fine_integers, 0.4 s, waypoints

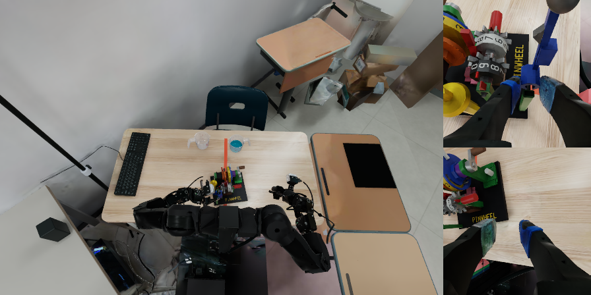R 216 -236 211, 58 33 -75, -1 -91 -40, 22. L 198 37 129, 17 -84 -51, -98 -21 2, 18. Camera -172 31 1268, 50 0 -87, 3 -100 2
21629,-23642,21105,-26121,1841,-8281,2197,19781,3720,12875,17913,-14231,9939,1794

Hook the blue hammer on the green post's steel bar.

21632,-23640,21108,-26106,1830,-8295,2282,19844,3737,12199,17888,-14251,9893,0
